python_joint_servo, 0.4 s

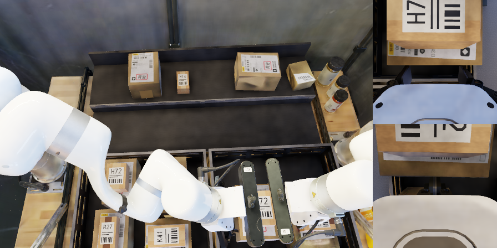R joints 160 32 -130 41 22 53 16, -214 -198 223, -1 20 -98, 100 1 -1, 0. L joints -21 16 -1 72 19 32 -35, -216 -60 207, 1 -43 -90, -100 0 -1, 82. Camera -321 50 988, 43 0 -90, -4 -100 -2
right.servo_j([2.786, 0.555, -2.271, 0.708, 0.382, 0.919, 0.275])
right.gripper.move(0.000)
left.servo_j([-0.375, 0.275, -0.018, 1.258, 0.329, 0.557, -0.618])
left.gripper.move(0.082)

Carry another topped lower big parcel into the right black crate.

right.servo_j([2.745, 0.477, -2.078, 0.637, 0.396, 0.761, 0.378])
left.servo_j([-0.418, 0.450, 0.010, 1.345, 0.391, 0.470, -0.710])
